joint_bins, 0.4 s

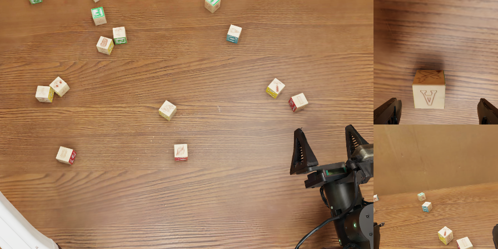R joints 2 0 2 -2 -6 13, 244 -226 205, 99 14 1, 14 -97 -20, 98. L joints 37 139 123 -73 2 30, 384 527 54, 3 -2 -100, 10 -99 2, 61. Camera 28 30 890, 33 -1 -94, -3 -100 0

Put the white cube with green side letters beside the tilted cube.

128 128 128 128 128 128 255 128 133 128 133 128 128 162
